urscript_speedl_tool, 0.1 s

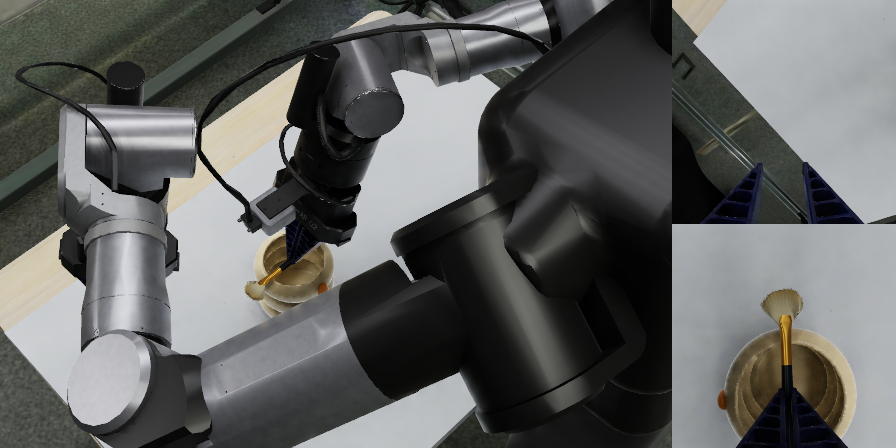R -55 1091 636, -33 89 -30, -67 0 74, 7. L -246 994 526, -19 98 -1, 98 19 6, 31. Camera 1203, 0 85 53, 100 0 0

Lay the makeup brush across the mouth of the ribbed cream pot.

speedl(in_tool([0.007, -0.003, 0.006, 0.00, 0.00, 0.00]), a=5) # right
rq_move(255) # right
speedl(in_tool([0.000, 0.000, 0.000, 0.00, 0.00, 0.00]), a=5) # left
rq_move(177) # left
